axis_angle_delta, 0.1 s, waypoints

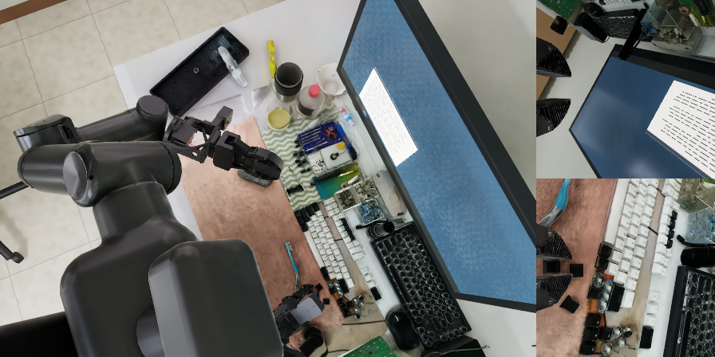R 228 -99 22, 60 16 -79, 26 -97 0, 16. L 253 222 269, 72 -70 -4, 36 32 88, 25. Camera 144 23 1199, 8 20 -98, 92 -40 0

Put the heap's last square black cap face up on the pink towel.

right position: 0.1 0.0 -0.2; rotation: 0.82 -0.58 0.00 0.2; gripper: 2.9
left position: 0.2 -0.5 0.3; rotation: 0.59 -0.71 0.38 0.3; gripper: 2.6
